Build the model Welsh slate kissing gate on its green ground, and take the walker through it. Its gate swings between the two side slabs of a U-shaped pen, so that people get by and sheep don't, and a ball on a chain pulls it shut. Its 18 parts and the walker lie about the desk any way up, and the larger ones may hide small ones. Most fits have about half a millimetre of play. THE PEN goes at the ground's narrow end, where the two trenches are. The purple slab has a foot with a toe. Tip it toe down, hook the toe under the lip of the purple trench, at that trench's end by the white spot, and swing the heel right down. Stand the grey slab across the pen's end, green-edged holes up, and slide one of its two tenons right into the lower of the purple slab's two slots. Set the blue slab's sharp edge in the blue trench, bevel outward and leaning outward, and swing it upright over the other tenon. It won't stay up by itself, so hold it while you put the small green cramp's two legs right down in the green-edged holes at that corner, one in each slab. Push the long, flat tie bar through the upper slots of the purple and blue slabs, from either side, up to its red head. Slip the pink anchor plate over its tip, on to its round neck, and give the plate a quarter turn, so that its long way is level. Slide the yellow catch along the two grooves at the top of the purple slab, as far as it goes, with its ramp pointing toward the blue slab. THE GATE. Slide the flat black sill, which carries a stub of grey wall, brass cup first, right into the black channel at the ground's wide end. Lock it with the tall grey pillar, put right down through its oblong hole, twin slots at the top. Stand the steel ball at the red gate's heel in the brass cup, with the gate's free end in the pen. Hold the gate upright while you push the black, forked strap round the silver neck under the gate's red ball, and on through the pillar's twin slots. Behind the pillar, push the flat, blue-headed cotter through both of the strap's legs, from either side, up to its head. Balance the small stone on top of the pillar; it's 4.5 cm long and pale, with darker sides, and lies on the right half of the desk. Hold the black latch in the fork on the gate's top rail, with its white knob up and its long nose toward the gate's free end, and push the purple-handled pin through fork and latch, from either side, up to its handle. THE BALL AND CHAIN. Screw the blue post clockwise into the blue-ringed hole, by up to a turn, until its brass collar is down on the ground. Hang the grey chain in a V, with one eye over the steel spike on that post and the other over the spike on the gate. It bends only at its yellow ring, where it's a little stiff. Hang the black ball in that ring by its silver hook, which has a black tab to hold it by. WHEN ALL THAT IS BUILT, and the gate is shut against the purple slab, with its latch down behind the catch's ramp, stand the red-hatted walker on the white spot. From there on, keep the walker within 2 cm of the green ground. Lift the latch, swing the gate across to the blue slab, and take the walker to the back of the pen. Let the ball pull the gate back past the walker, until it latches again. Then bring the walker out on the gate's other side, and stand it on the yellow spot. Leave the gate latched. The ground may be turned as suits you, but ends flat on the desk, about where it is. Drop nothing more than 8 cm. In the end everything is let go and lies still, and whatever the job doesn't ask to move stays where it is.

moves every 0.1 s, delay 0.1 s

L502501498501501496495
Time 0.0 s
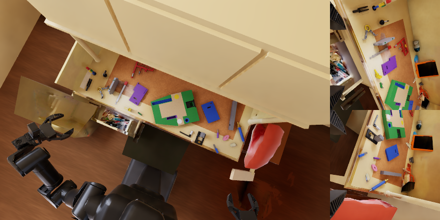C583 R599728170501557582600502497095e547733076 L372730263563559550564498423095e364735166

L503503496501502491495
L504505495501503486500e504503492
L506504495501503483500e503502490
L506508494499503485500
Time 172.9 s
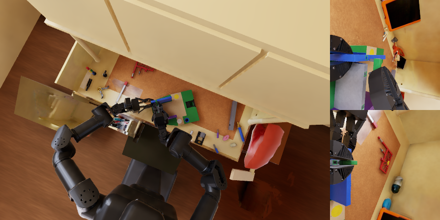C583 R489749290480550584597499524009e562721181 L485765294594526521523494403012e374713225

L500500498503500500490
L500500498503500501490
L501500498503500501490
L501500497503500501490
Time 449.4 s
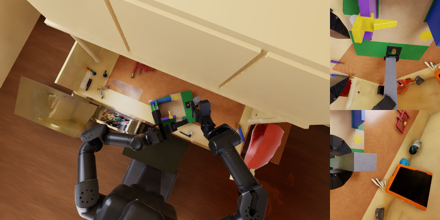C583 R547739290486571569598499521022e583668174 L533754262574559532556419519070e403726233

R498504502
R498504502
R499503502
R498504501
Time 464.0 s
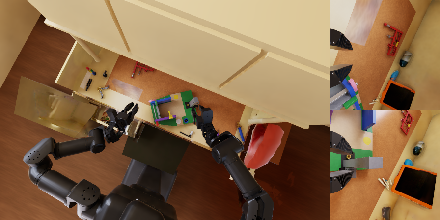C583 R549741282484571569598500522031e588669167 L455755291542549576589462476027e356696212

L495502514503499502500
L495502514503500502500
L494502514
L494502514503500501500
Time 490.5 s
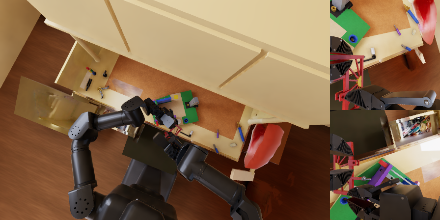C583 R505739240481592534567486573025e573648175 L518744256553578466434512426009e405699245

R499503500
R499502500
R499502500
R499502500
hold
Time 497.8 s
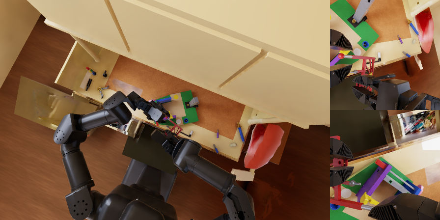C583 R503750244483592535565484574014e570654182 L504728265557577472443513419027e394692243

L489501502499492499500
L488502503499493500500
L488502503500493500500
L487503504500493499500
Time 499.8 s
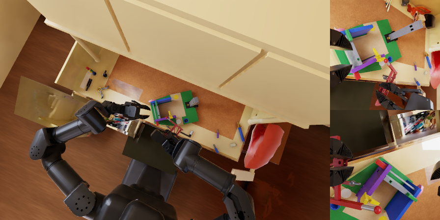C583 R503750244483592535565484574014e570654182 L478731274566575498483512402027e369692228

L487504503499496499500
L486504503499495500500
L487503504500495500500
L487504504500496500500
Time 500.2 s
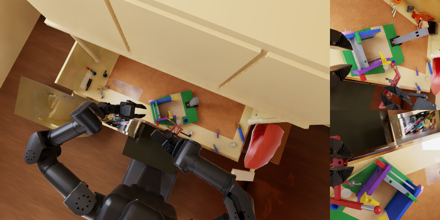C583 R503750244483592535565484574014e570654182 L472733275567574502489512401027e365691224

L487504504500497500500
L487504503500496500500
L487504503499496500500
L486504503499496500500
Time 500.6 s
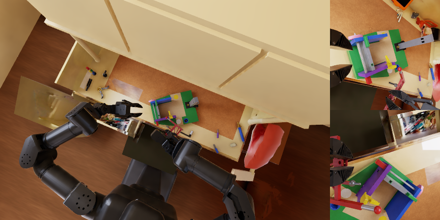C583 R503750244483592535565484574014e570654182 L467734277567574506495512401027e361690220

L486504504500496499500
L486504505500496499500
L487505504499496500500
L487505504499496500500
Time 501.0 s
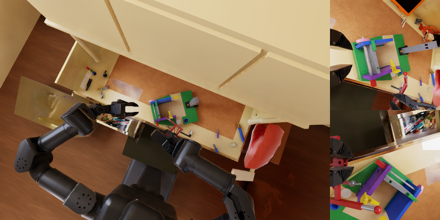C583 R503750244483592535565484574014e570654182 L461735279568573509501512401027e358688216

L486505504500497500500
L486505504500497500500
L486505504499496500500
L486505503499496500500
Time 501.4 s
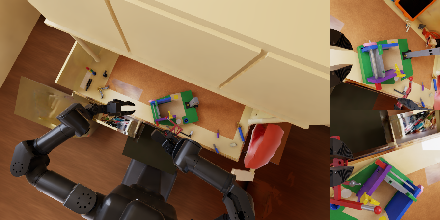C583 R503750244483592535565484574014e570654182 L456736281567573512506511401027e355686213

L486505504500496500500
L486506504500496500500
L486506504499496500500
L486505503499496500500
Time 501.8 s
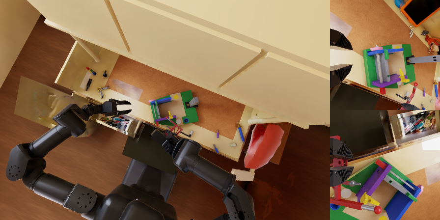C583 R503750244483592535565484574014e570654182 L450737283567573516512511401027e353684210

L486505504499496500500
L486505504499497500500
L486506504500497500500
L486506503500496500500
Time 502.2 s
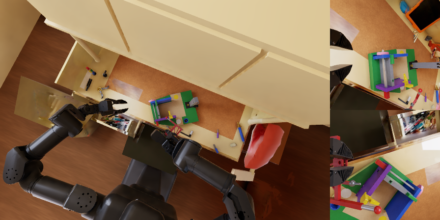C583 R503750244483592535565484574014e570654182 L445738285566572519517511402027e352682207

L486506503499496500500
L486505504499496500500
L486505504499496500500e498490494
L486505504500497500500e498490494
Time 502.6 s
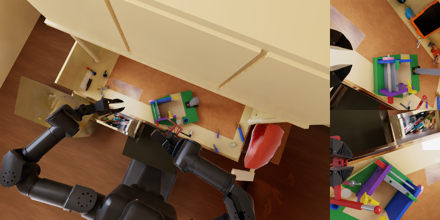C583 R503750244483592535565484574014e570654182 L439740286566572523522510403027e351680204

L485507503500497500500
L485506503499496500500
L485506504499496500500
L486505504500496500500
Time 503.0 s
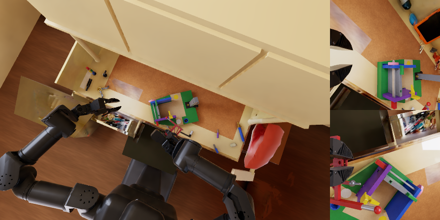C583 R503750244483592535565484574014e570654182 L433741288565572526527510404027e350677201

L486506503499496500500
L486506503499497500500
L486506504499497500500
L486506504499496500500
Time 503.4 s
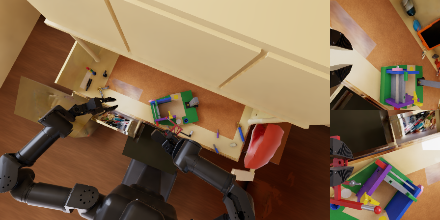C583 R503750244483592535565484574014e570654182 L428743290564572529532510406027e349676199

L486505503500496500500
L486505503500496500500
L486506504499496500500
L486506504499497500500
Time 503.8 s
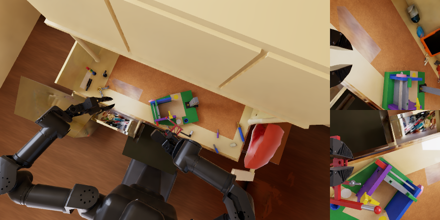C583 R503750244483592535565484574014e570654182 L422744291562571532537509408027e349674198

L485506504500496500500
L485506503500496500500
L486506503499497500500
L486505503499496500500
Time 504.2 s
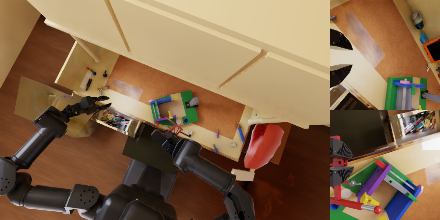C583 R503750244483592535565484574014e570654182 L417746293561571535542509410027e348674196

L486505503499496499500
L486506504499496500500
L485507504499496500500
L486506503500496500500
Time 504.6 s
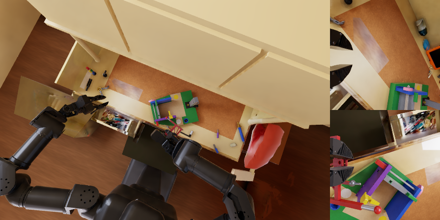C583 R503750244483592535565484574014e570654182 L411747295559571538547508412027e348673196

L485506503500496500500
L486505503499496500500
L485506504499496500500
L486506504500496500500
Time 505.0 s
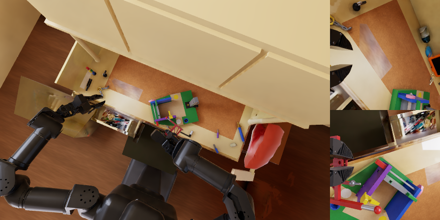C583 R503750244483592535565484574014e570654182 L406749297557571541551508415027e348673195

L486506503500496500500
L486506503499496500500
L485506503499496500500e501495501
L485506503499496500500e501495501
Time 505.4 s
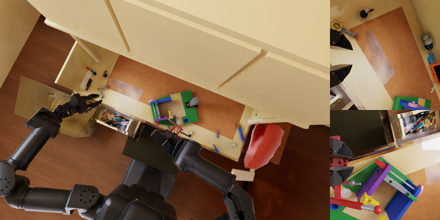C583 R503750244483592535565484574014e570654182 L400750298555571544556507418027e348672194

L485506503499496500500
L486506504500496500500
L486506504500496500500
L486506503499495500500
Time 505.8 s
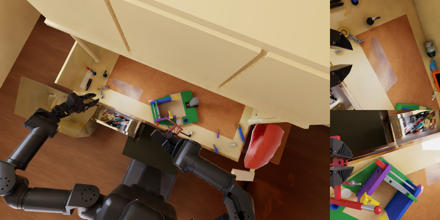C583 R503750244483592535565484574014e570654182 L394752300553571547561507421027e348671195

L486506503499495500500
L485507503499495500500
L485507503500495499500
L486506503500496499500
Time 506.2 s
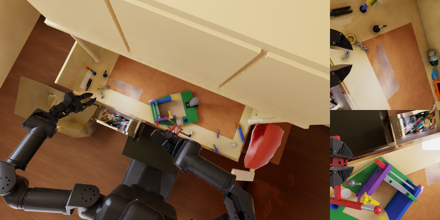C583 R503750244483592535565484574014e570654182 L389754302550570550566506425027e348672195

L486507503499496500500
L487506504499495500500
L488507503499495500500
L487508503499495500500
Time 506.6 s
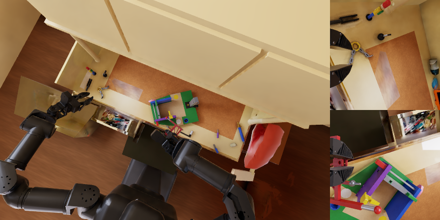C583 R503750244483592535565484574014e570654182 L383755304547570553571505430027e348672195

L487508503499495500500
L487508503499495500500
L487508503500494499500
L487508503500494499500
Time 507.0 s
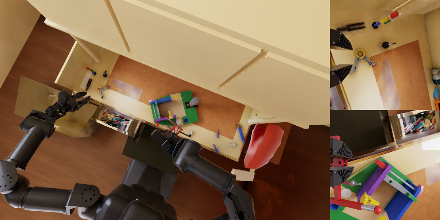C583 R503750244483592535565484574014e570654182 L378758305543570557576505436027e348673195

L487508503499495500500
L488507504499495500500
L488508504499494499500
L488509503499493499500
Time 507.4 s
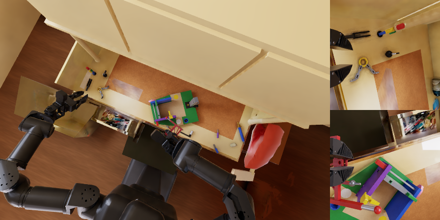C583 R503750244483592535565484574014e570654182 L372760307539570560581504442027e348674196

L488509503499493500500
L489508503499494500500
L490507503499494499500
L491507503499494499500
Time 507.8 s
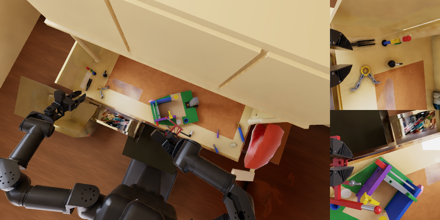C583 R503750244483592535565484574014e570654182 L367762309534570563587503450027e348675196

L495505502500497500500
L497505502500497500500
L496506503500495500500
L496506503499495500500
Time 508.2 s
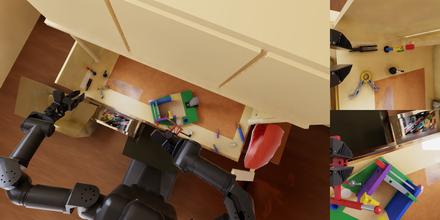C583 R503750244483592535565484574014e570654182 L365764310530570565590502456027e348676197

L496506502499496499500
L496504503500496499500
L496505503500496500500
L498505502500497500500
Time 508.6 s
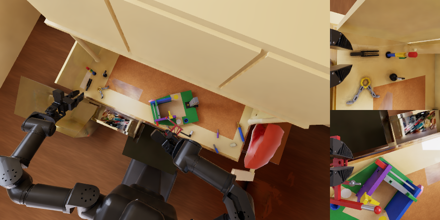C583 R503750244483592535565484574014e570654182 L362766311526570566593501462027e348677198

L499504502499497500500
L499503501
L501502502
L500503502
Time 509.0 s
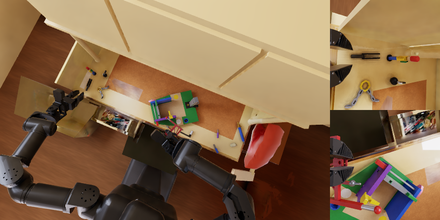C583 R503750244483592535565484574014e570654182 L361767312524571567594501466027e348678198

L500503502
L500503502500499499500
L501504502
L500505502
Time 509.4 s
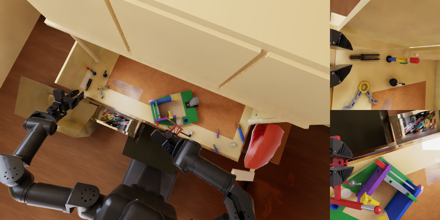C583 R503750244483592535565484574014e570654182 L361768313524570567594501466027e349678199

L500504502
L500504501
L500504501
L500505501500499500500
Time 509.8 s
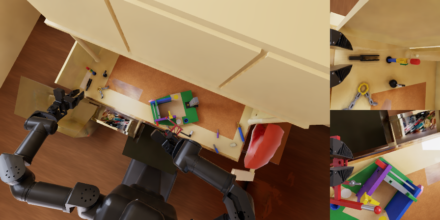C583 R503750244483592535565484574014e570654182 L361769314523570567594500467027e349679200

L500505501
L501505500
L500503500
L500503499
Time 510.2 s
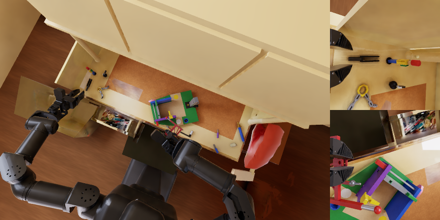C583 R503750244483592535565484574014e570654182 L361770314523570568595501468027e349680200

L501502499
L501502499
L501502499
L501502499
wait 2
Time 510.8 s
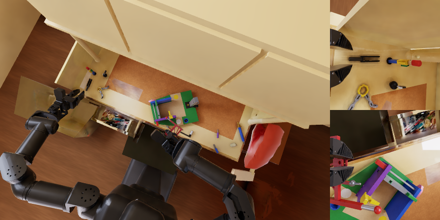C583 R503750244483592535565484574014e570654182 L361770314523570568595501468027e349681201

hold
L502504503
L504506506
L504506506499500501500
L502505506
L502503507
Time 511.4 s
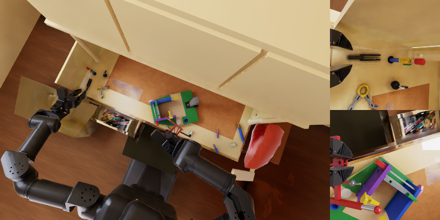C583 R503750244483592535565484574014e570654182 L362773316523571567594501467027e350683202

L502502506
L501502505
L501502505
L501502505
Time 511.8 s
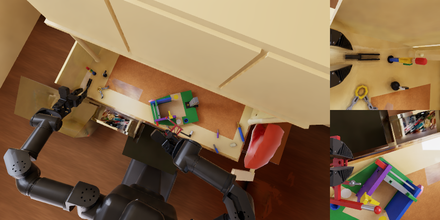C583 R503750244483592535565484574014e570654182 L363775317522571566594501467027e351685204

L502501505
L501501505
L501500505
L501500504
